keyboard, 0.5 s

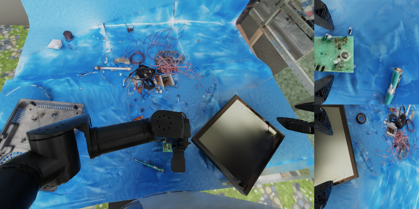R 480 388 165, -23 83 51, 88 -4 47, 92. L 125 685 103, 0 100 0, -100 0 5, 92. Camera 679, 8 91 41, 100 -9 0

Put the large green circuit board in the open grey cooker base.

L> d3 r2 w1
